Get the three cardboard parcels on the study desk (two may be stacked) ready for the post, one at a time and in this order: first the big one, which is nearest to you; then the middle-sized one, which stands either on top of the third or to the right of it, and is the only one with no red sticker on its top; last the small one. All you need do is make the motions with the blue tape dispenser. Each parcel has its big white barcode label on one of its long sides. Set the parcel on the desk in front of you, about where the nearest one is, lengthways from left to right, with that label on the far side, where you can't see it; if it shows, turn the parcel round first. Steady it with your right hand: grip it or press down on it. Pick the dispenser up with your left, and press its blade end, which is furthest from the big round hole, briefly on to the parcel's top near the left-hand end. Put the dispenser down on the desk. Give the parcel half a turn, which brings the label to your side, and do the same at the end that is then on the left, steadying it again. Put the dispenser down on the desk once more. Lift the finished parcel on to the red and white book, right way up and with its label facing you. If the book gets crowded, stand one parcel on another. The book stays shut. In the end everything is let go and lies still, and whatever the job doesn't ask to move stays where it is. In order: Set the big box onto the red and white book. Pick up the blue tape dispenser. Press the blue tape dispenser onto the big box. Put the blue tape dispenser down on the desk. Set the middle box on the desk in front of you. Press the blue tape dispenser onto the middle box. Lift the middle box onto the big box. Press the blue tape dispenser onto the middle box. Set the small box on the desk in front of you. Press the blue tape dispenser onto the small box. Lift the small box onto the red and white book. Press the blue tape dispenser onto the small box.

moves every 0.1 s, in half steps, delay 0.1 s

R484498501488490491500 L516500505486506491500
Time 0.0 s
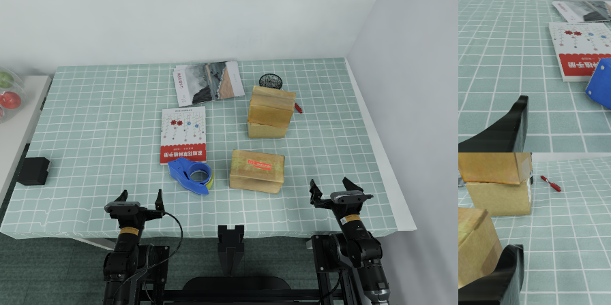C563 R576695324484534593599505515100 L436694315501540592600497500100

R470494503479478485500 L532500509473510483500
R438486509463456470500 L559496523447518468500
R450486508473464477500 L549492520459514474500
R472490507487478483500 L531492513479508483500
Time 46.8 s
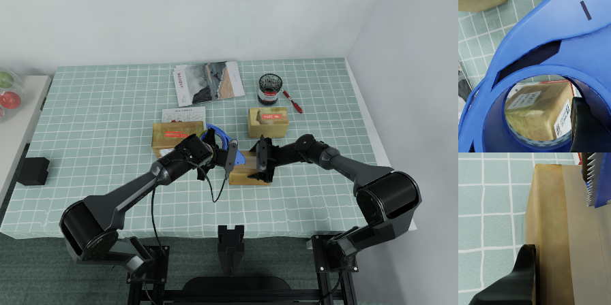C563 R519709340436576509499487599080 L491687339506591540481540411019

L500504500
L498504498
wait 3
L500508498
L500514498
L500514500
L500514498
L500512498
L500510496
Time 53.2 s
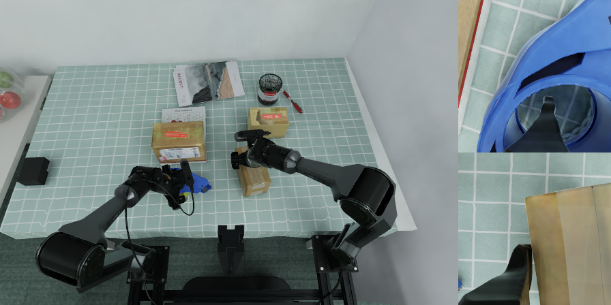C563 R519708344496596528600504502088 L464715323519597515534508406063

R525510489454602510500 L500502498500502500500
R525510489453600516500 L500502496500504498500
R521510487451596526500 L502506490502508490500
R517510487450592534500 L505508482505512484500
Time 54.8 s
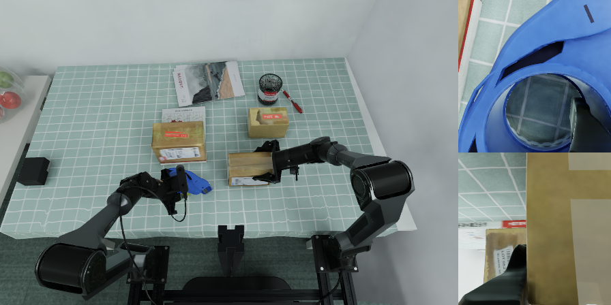C563 R520706342417555509494506400088 L465716320532593518526509404020

R506506500498504504500 L500502496498502500490
R506508500 L500502496
R506508498 L500502496
R506508498
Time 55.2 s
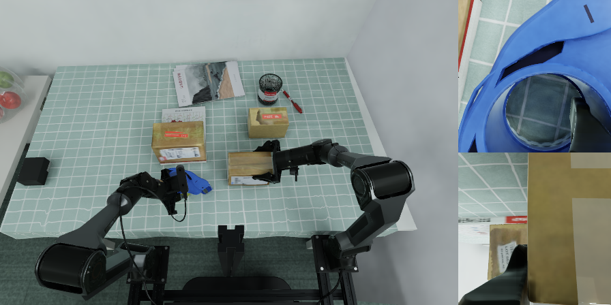C563 R520705343416554510493506400088 L465716320532593518526509404020

R504508498
R504506498
R502506498
R502504500
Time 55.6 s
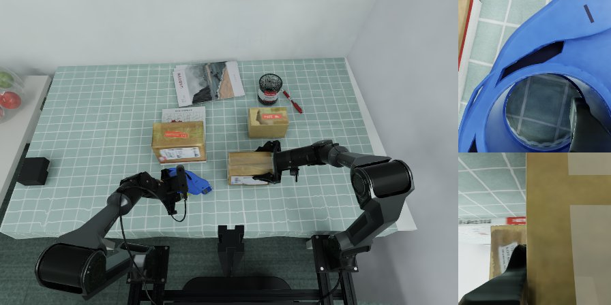C563 R520706343416553510492505400088 L465716320532593518525510404020

hold
hold
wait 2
R500500500500496498500 L502484498
R500500500500492498500 L502468500
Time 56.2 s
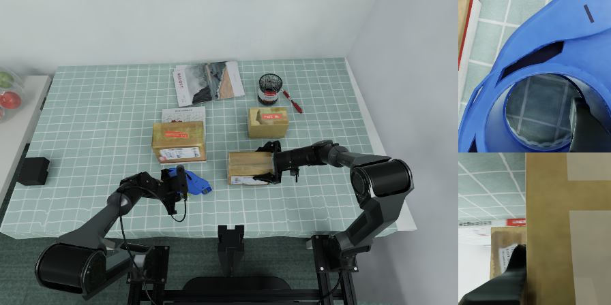C563 R521706343416554510492505400088 L465716319533593518525509404020

R500500500500488498500 L506422504502500500490
R500496502502486500500 L507378516508500502490
R498496500500490500470 L513360527519508513490
R498494500500494500470 L515364531529514523490
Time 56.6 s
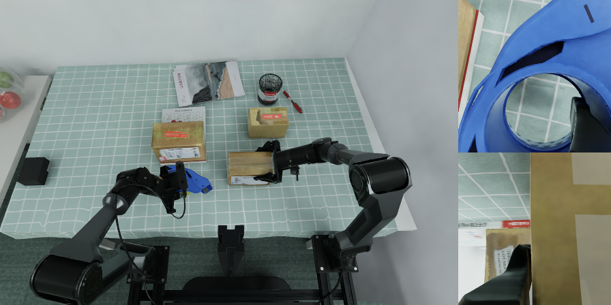C563 R521707342416554505497505400080 L467703319532594515523508403020

R498496500500496500478 L513390531540526538490
R498496500500498502479 L510406535550532546490
R498496500502498502480 L524418551552532546490
R498496500502498500480 L537420566550528540490
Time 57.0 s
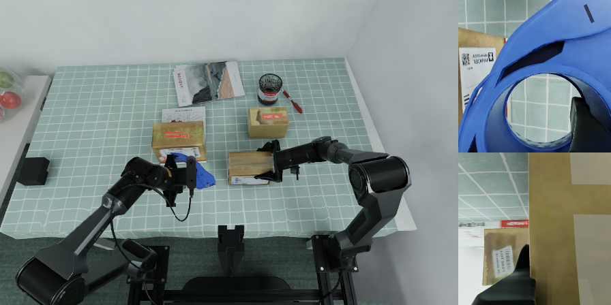C563 R521707342416554504498505400079 L470691321512595529499529404020

R498496500 L566414585537518524490
L590408592524508511490
L594428582516502501490
L589454568512500497490
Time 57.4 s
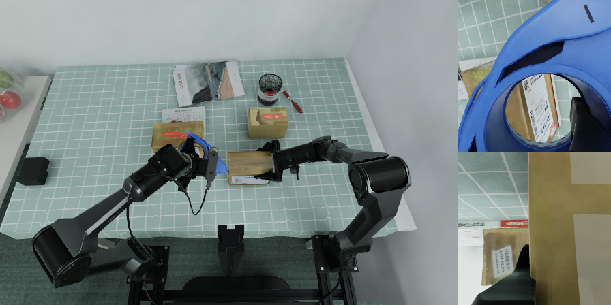C563 R521707342416555504498505400079 L482681333503592539486539409020

L560492547510498496490
L539514530510498494490
L525520521510500494490
L519522519512500493490
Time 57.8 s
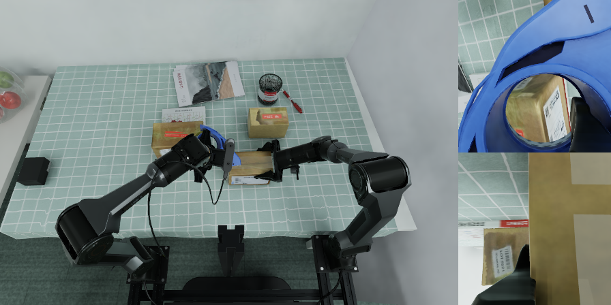C563 R521707343416555504498505400079 L488685337502592539487539409020

L515520517510502494490
L511524513508502496490
L506520508
L502516506
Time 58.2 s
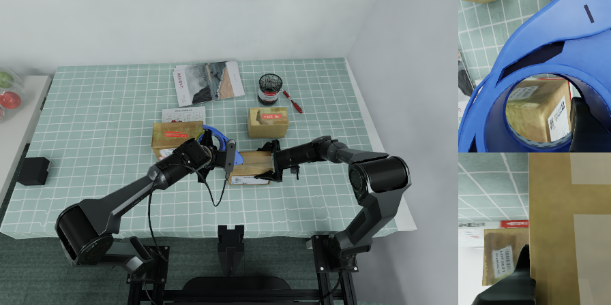C563 R521707343416555504498505400079 L490686338507590543489543411020

L500514504
L500514504
L500514504
L500512504
L500514504
L500514504
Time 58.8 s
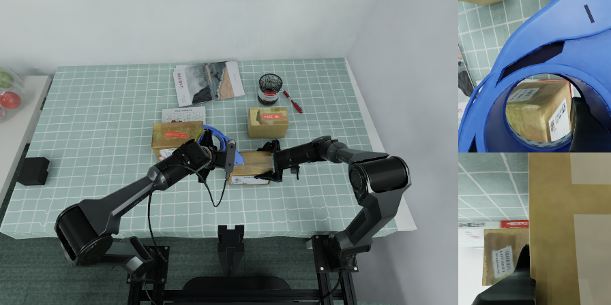C563 R521707343416555504498505400079 L491686338507590543489544411020

L500512504
L498512502
L498512502
L498512502
L498512502
L496496502
L494478502
L480458497
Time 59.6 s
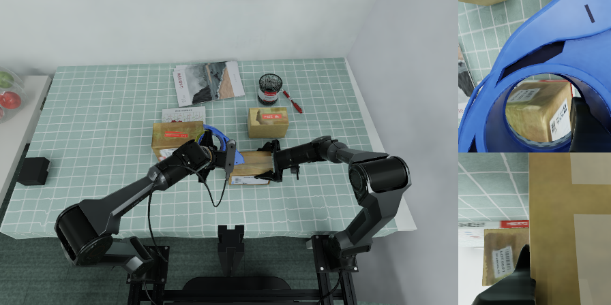C563 R521707343416555504498505400079 L491686339507590543489544411020

L466436492
L427448471
L396462453504500500490
R502506502 L394486443503492488490
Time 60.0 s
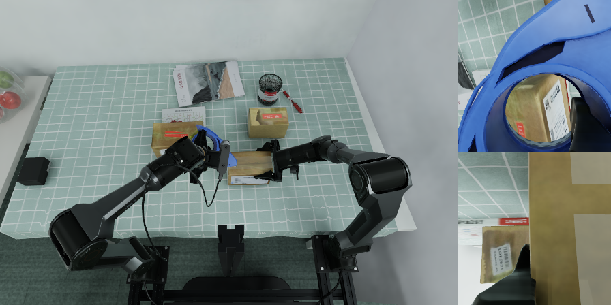C563 R520706342416554504499505400079 L480683333502592540485540410020

R502506502 L407506440497484480490
R502506502 L440532453486468461490
R502506502 L469550469478456447490
R502506502 L495564488477450441490
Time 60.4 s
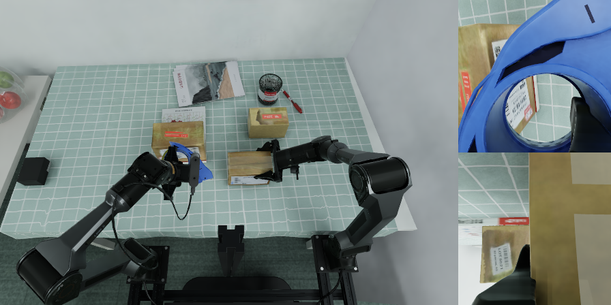C563 R520706342416554504499506400079 L465691323508596528505528404020

R502506502 L504572500477450439490
R502504502 L508570510488464453490
L509568518495476470490
L509552522505488484490
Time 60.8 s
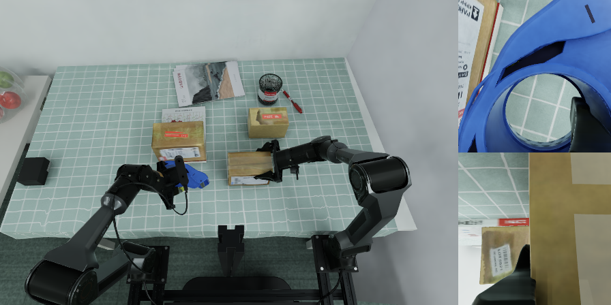C563 R520706342416554503499505400079 L464708320528595516533506406020

L505536526508494490490
L503520528510496494490
L503514526510496496490
R500496502500502502490 L503506524512496497490
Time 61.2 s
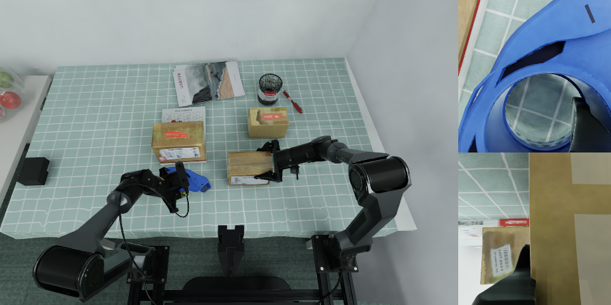C563 R520707342416554504499505400079 L465714320530594516534505406020

R500490500500502504490 L503502524512498497490
R496458502499504512490 L503492524510498498540
R492426502501506518490 L503490522508498498540
R478384507499510522490 L501488518506496498533
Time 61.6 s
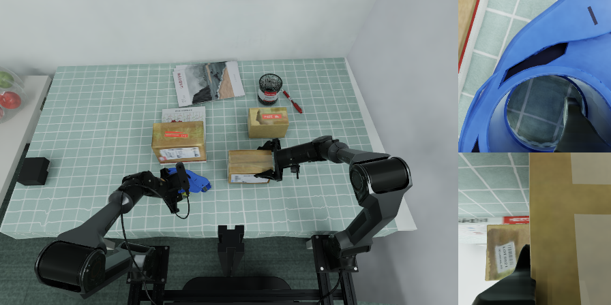C563 R521703344414551507496506400079 L465716321530594517534506406050

R467356515499512522490 L501488518508496498513
R455344524497512516490 L501486518508498498500
R443346527497510512490 L501488518506498498500
R423366531496504504490 L501488514506498498500
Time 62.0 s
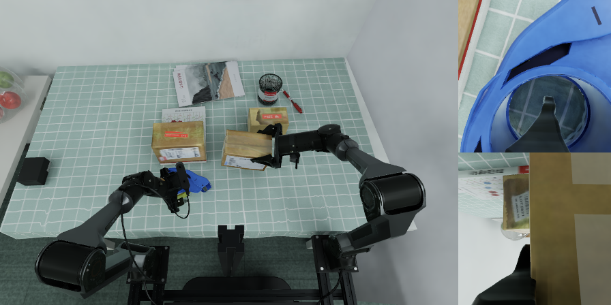C563 R515678350410542515487506401079 L465716321530594518534507406063

R408390536496500496490 L501488512
R386430541498500490490 L502492510
R368466544497498488490 L502492508
R356488542497496484490 L500494504
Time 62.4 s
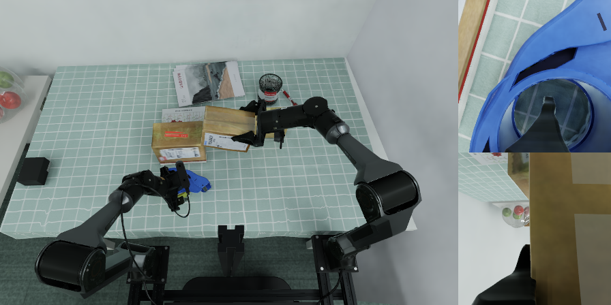C563 R496663357411544513488505401079 L465715323530593520535509407063

R352490539499492482490
R356494534501488484490
R363498530501484486490
R391518519500484490490
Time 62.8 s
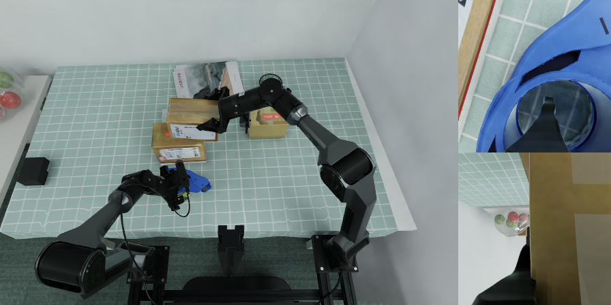C563 R471663364414551506497506400079 L465714323530593521535509407063

R417534510500486494490
R452538504500490496490
R472534501
R488524499
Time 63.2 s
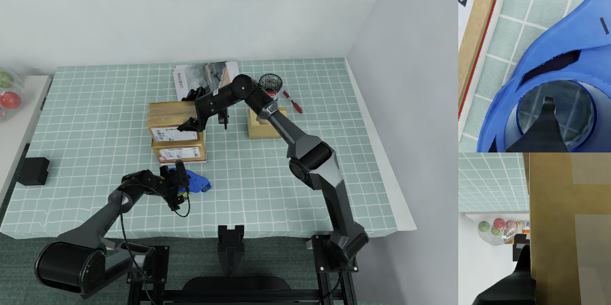C563 R461671365416554498504503400079 L465714323530593521535509407063

R492514498
R494508500
R494502500
R492496500
